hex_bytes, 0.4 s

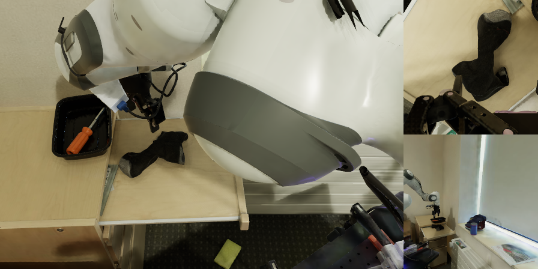R -140 615 587, 1 100 0, -68 1 73, 88. Camera 741, 0 75 66, 100 0 0

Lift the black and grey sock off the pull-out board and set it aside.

7EB7EDA067F980C8F4170
